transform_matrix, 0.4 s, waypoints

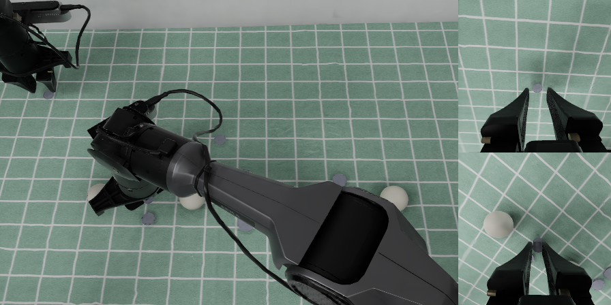R 294 144 31, 15 10 -98, 59 -81 0, 18. L 498 340 34, 9 1 -100, 4 -100 -1, 28. Camera 10 -13 689, 47 4 -88, 0 -100 -4
right matrix: 0.795 0.588 0.149 0.294 0.578 -0.809 0.105 0.144 0.182 0.003 -0.983 0.031; gripper: 0.018
left matrix: 0.995 0.037 0.089 0.498 0.036 -0.999 0.011 0.340 0.089 -0.008 -0.996 0.034; gripper: 0.028

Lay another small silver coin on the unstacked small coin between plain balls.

right matrix: 0.795 0.590 0.143 0.293 0.581 -0.808 0.099 0.144 0.174 0.004 -0.985 0.019; gripper: 0.011
left matrix: 0.995 0.037 0.088 0.498 0.036 -0.999 0.011 0.340 0.089 -0.008 -0.996 0.033
